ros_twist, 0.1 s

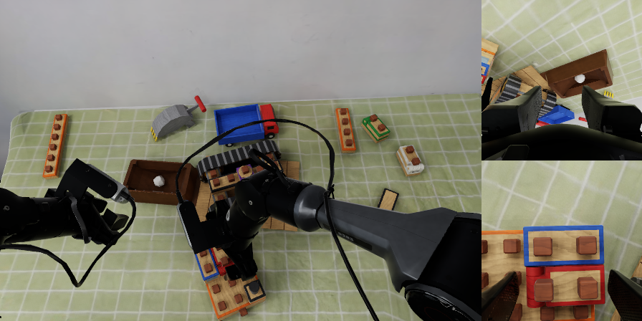R 218 68 64, -10 33 -94, 92 38 4, 77. L 263 257 155, 42 -26 -87, 54 84 2, 45. Camera 13 -3 711, 54 5 -84, 1 -100 -5

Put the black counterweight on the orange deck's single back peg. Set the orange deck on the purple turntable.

right_twist: {linear: {x: -0.004, y: -0.008, z: 0.016}, angular: {x: 0.00, y: 0.00, z: 0.00}}
right_gripper: {position: 0.078}
left_twist: {linear: {x: 0.000, y: 0.000, z: 0.000}, angular: {x: 0.00, y: 0.00, z: 0.00}}
left_gripper: {position: 0.046}
